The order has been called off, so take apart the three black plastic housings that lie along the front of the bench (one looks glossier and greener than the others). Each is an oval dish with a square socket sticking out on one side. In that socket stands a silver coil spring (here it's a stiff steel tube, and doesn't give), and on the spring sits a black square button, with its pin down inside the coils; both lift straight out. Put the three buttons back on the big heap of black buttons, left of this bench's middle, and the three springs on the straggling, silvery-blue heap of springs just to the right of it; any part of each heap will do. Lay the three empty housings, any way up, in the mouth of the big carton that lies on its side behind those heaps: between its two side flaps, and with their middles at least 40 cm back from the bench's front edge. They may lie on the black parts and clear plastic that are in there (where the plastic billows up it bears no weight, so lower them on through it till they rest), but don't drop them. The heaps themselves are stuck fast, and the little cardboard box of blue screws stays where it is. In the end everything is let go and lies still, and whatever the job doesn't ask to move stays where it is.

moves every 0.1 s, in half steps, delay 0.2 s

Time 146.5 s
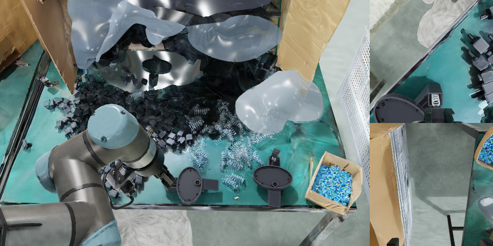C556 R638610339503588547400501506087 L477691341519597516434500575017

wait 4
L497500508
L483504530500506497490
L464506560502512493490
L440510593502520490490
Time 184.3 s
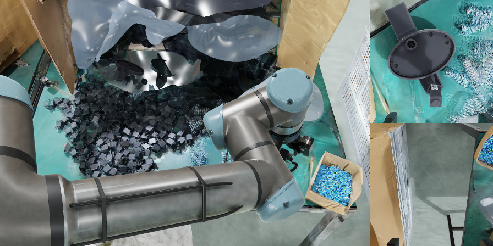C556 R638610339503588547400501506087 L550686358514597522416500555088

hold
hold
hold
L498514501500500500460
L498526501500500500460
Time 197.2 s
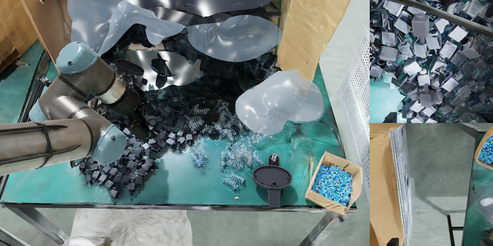C556 R638610339503588547400501506087 L469693381541591506487499599088

L676500503511584519500
L696500493511596519500
L712498477511606519500
L719498461511612519500
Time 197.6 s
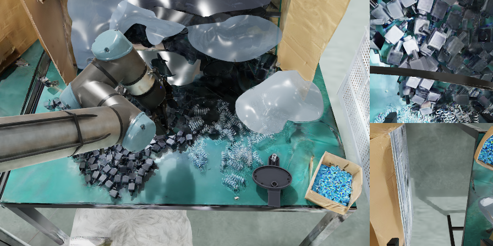C556 R638610339503588547400501506087 L486692382536593499514495599088

L720496444510618518500
L716496429507618518500
L704496415506618516500
L688496406505614515500
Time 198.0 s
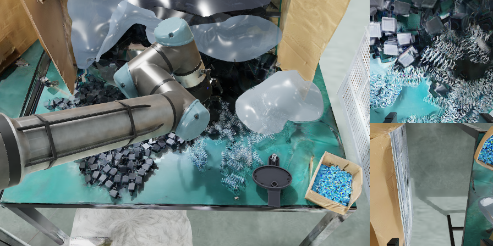C556 R638610339503588547400501506087 L511691379526596490557493582088

L667496400503606513500
L644496401502596512500
L619498409501584510500
L593500421499568508500
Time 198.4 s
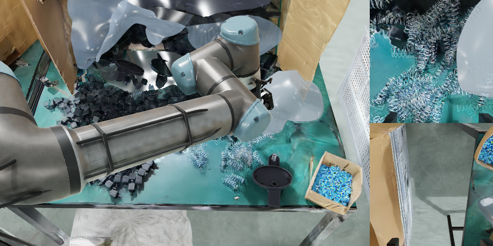C556 R638610339503588547400501506087 L535690368513598483589496546088

L567502440498550507500
L542502459498532504500
L525504476498518501500
L512504487498510501500
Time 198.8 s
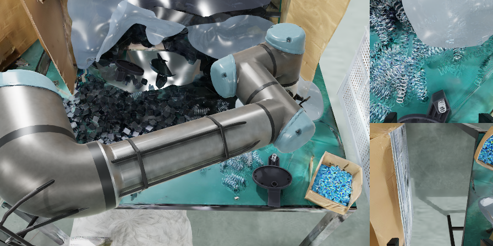C556 R638610339503588547400501506087 L547690359504598480598499518088

L505506493
L502506496
L500506497
L502506499
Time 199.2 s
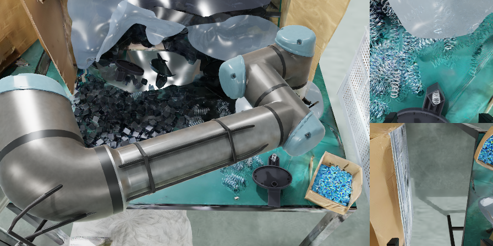C556 R638610339503588547400501506087 L549689357503598480599500512088

L502506499
L502506499
L502504499
L502504499
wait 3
L500514500508500501460
L501524502517502501460
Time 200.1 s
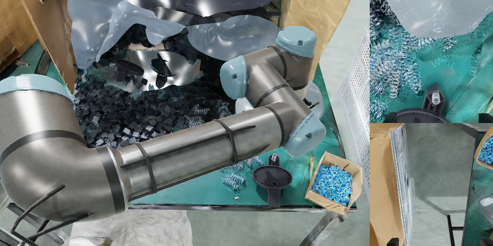C556 R638610339503588547400501506087 L549690357502598479599500512088

L501536504524502503460
L500538506529502504490
L501538507531502502460
L500540506534502503474
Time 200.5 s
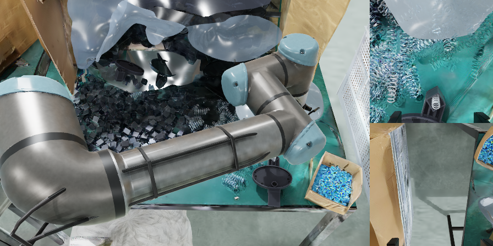C556 R638610339503588547400501506087 L550694357501599486599501511065

L501534504525502502490
L500528503518502500491
L500516503510500499483
L498508501506500500487
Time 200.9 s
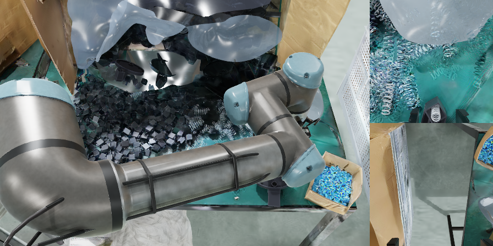C556 R638610339503588547400501506087 L550699357500600497599501510042

L498500501503500500488
L498496501502500499488
L498496501502500499493
L498496501
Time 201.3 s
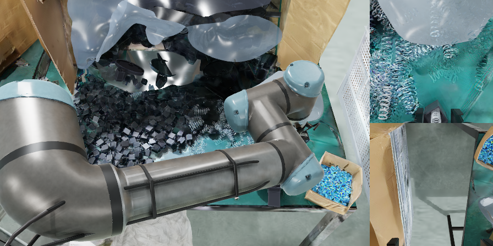C556 R638610339503588547400501506087 L550701357499600500600501510031

L498496501
L498496501
L498496501
L498496501
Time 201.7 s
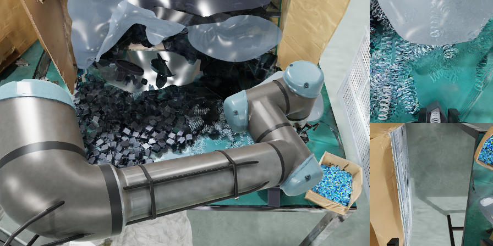C556 R638610339503588547400501506087 L550701357500600500600500510027

L500496500
L500496500
L501496502500500500473
L500498500500500500473
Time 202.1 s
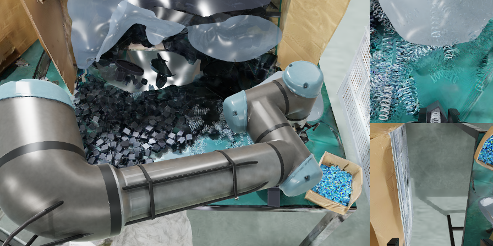C556 R638610339503588547400501506087 L549701358500600500600500510027

L502498499500500500473
L502498499
L502500499500500500481
L500500500498500501490
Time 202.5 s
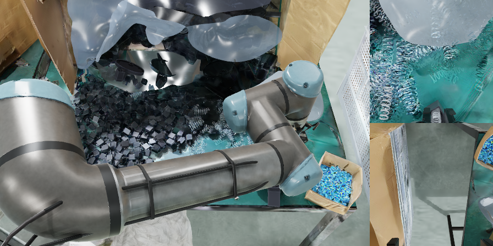C556 R638610339503588547400501506087 L549700358500600500600500510012

L500500500498500501490
L500500500498500501490
hold
hold
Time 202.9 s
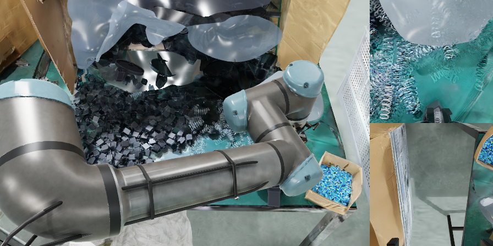C556 R638610339503588547400501506087 L549700357500600500600500510012

hold
L501506502
L500494500
L500480500
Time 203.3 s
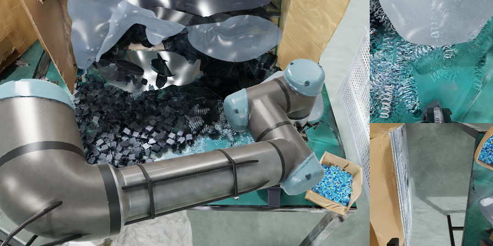C556 R638610339503588547400501506087 L550700357500600500600500510012

L500466500
L500456500
L500448500
L501452502
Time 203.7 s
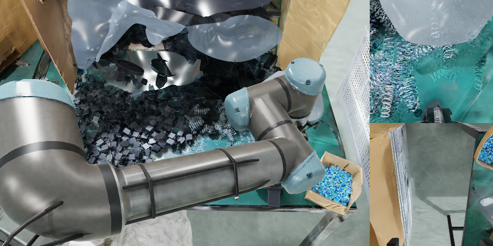C556 R638610339503588547400501506087 L549699357499600500600501510012

L501452502
L501452502
L500448500
L500446500
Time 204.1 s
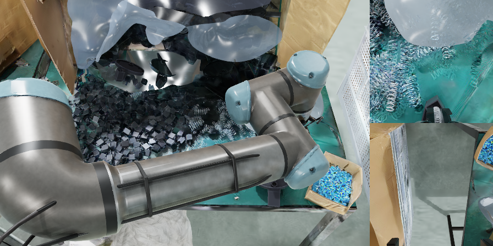C556 R638610339503588547400501506087 L550693357499600499600501510012

L500444500
L500454500
L500464500
L500476500
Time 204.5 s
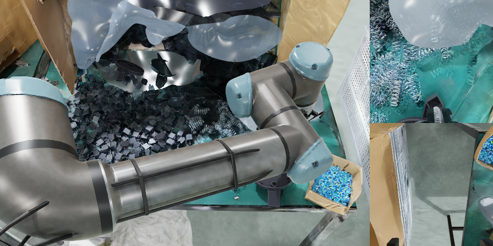C556 R638610339503588547400501506087 L549688357499600499600501510012

L501484502
L501488502
L501490502
L500492500
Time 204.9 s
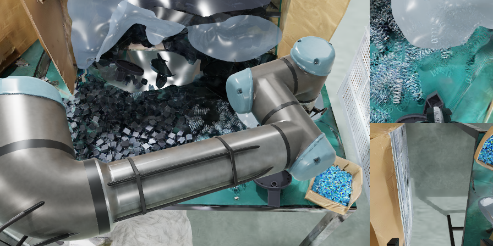C556 R638610339503588547400501506087 L549686358499600499600501510012

L500492500
L500494500
L500494500
L500496500
L500496500
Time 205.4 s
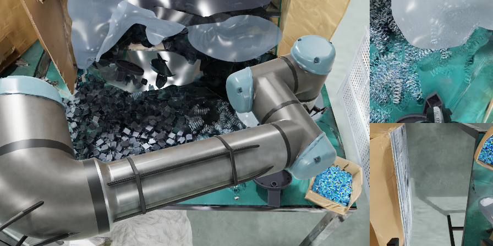C556 R638610339503588547400501506087 L550685358499600500600501510012

L500496500
L500496500
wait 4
L497504500504502499490
L487510503513504500490
L472516508527508501490
L455520512541512502490
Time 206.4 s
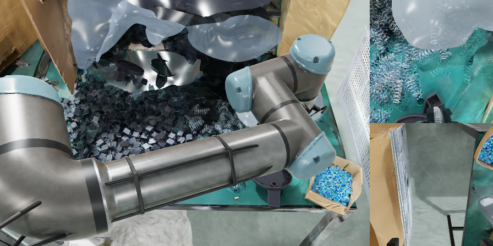C556 R638610339503588547400501506087 L549685358500600501600500510012

L435522516552516503490
L416518516562516502490
L402510515567516501490
L398500513565516502490
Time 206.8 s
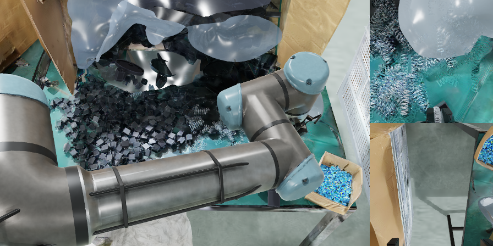C556 R638610339503588547400501506087 L545687359499599515600500505012

L401494511558512500490
L420490508545510501490
L446492504530506501490
L467494502518504500490
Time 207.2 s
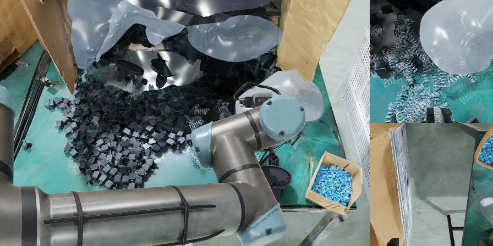C556 R638610339503588547400501506087 L532688361501590543600500498012

L483498499508502501490
L492500499
hold
hold
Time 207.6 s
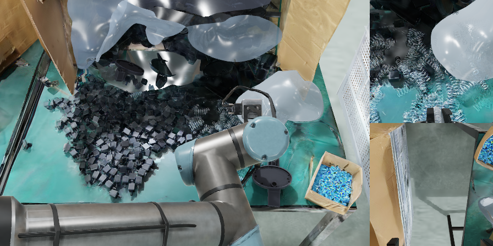C556 R638610339503588547400501506087 L528687361501587550600500497012

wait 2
L502512499
L502522499
L502530499
L500532500
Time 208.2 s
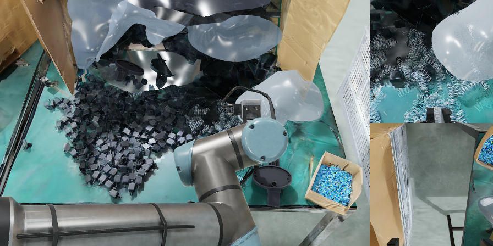C556 R638610339503588547400501506087 L527687361501587550600500497012

L500534500
L500534500
L500534500
L500534500
